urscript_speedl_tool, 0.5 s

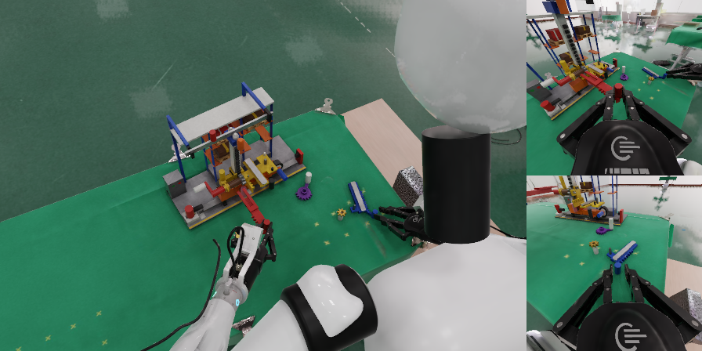R 338 1165 677, -72 42 55, 61 0 79, 27. L 4 1043 571, 32 37 87, 94 0 -34, 16. Camera 1196, 0 82 57, 100 0 0

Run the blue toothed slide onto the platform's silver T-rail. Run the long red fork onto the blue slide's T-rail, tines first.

speedl(in_tool([0.002, -0.002, 0.009, -0.01, -0.01, -0.02]), a=5) # right
rq_move(255) # right
speedl(in_tool([0.000, 0.000, 0.000, 0.00, 0.00, 0.00]), a=5) # left
rq_move(255) # left
